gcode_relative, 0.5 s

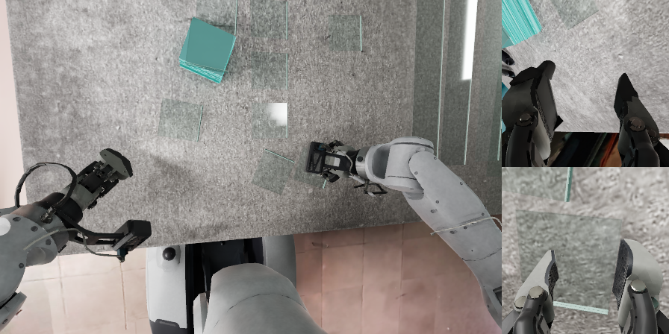R 279 -189 15, -2 41 -91, 96 -24 -13, 50. L 289 271 165, 41 -41 -82, -57 58 -57, 47. Camera 347 132 711, -11 -21 -97, -1 -98 21

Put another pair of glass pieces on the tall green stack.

T1 G91 G1 X-33.5 Y10.1 Z-0.2 A-0.3 B-0.1 C2.6 S49.7
T2 G91 G1 X0.0 Y0.0 Z0.0 A0.0 B0.0 C0.0 S47.5
